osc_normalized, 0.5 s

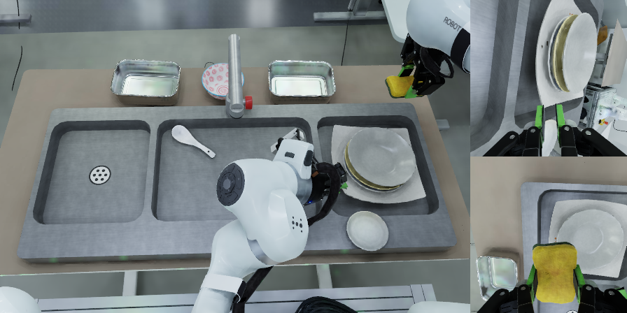R 515 -406 233, 0 -1 -100, -100 -8 0, 44. L 331 -254 106, 26 -73 -64, 24 -59 77, 14. Camera -4 4 878, 48 -3 -88, -4 -100 2

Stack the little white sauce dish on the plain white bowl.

[0.000, 0.000, 0.000, 0.000, 0.000, 0.000, 0.88, -0.409, 0.051, 0.001, 0.015, -0.012, -0.009, 0.51]
